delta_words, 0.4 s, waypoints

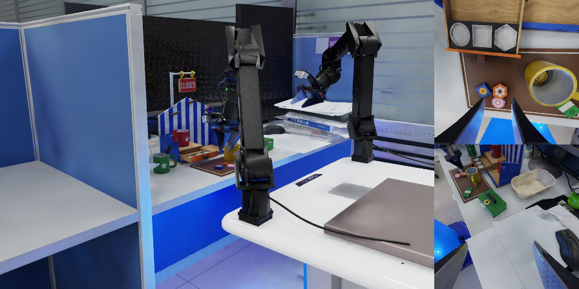R 321 197 1425, -76 62 -19, -25 -1 97, 87. L 27 300 1143, -19 98 1, 69 13 71, 37. Camera 365, 0 25 97, 100 0 0

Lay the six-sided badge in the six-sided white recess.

R right 0 tipaway 0 open 1 L right 8 down 1 near 7 tipnear 4 ccw 1 tipright 2 open 1
